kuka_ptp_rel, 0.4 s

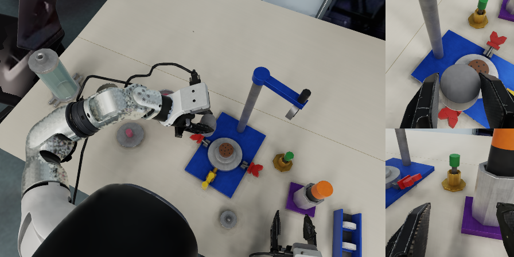R joints 12 -10 -18 -14 15 -2 41, 262 -184 64, 91 40 -9, 40 -92 2, 56. L joints -59 60 -28 -14 -59 57 -21, 334 69 137, 45 -66 -60, -82 -57 1, 35. Camera 92 -37 697, 34 21 -92, 52 -85 0

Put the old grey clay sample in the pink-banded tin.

R: PTP_REL {A1 -2.93, A2 -4.00, A3 6.22, A4 -5.09, A5 -2.71, A6 8.55, A7 1.62}
R: GRIP(53.6)
L: PTP_REL {A1 3.38, A2 6.70, A3 2.52, A4 3.49, A5 0.76, A6 -4.42, A7 -5.88}
L: GRIP(28.3)
